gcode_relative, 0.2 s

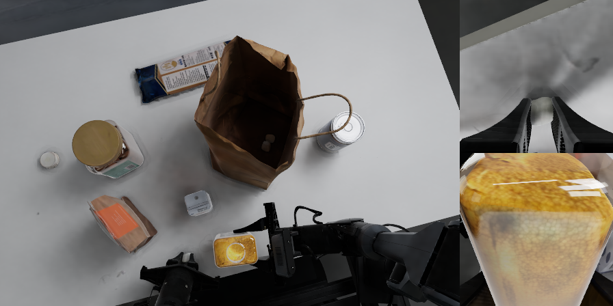R 119 -1 86, 12 91 -39, 99 -13 0, 53. L 112 130 17, 35 -14 -93, 38 93 0, 16. Camera 204 15 791, 16 -6 -99, -25 -97 2

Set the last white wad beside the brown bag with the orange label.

T1 G91 G1 X-0.6 Y0.1 Z-0.6 A0.0 B0.4 C0.1 S39.7
T2 G91 G1 X0.0 Y0.0 Z0.0 A0.3 B-0.2 C-0.2 S39.9
